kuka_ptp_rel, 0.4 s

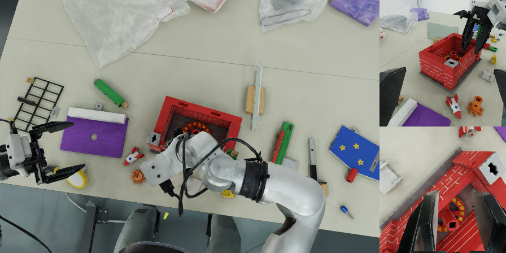R joints -94 -36 70 -16 11 41 65, 255 41 115, 9 35 -93, 70 64 31, 31. L joints 18 67 36 -2 -63 7 -77, 222 231 191, 48 -87 -14, -87 -49 1, 82. Camera 141 -16 837, 24 4 -97, 17 -98 0

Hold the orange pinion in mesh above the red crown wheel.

R: PTP_REL {A1 10.16, A2 2.15, A3 -8.31, A4 -5.38, A5 6.53, A6 10.46, A7 -9.01}
R: GRIP(31.3)
L: GRIP(82.6)
